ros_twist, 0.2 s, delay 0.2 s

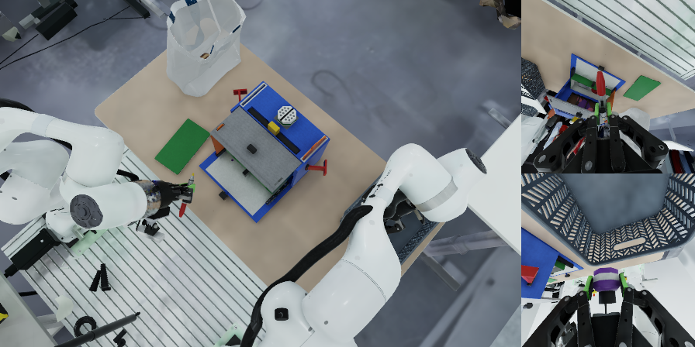R 584 -370 183, -46 18 -87, -35 -94 -1, 50. L 293 56 231, 52 -4 -85, -38 88 -28, 14. Camera 255 -259 1183, 21 20 -96, 68 -73 0

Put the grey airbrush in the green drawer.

right_twist: {linear: {x: 0.082, y: -0.091, z: -0.060}, angular: {x: -0.01, y: 0.02, z: 0.01}}
right_gripper: {position: 0.009}
left_twist: {linear: {x: 0.016, y: 0.079, z: -0.025}, angular: {x: -0.14, y: -0.06, z: 0.43}}
left_gripper: {position: 0.000}
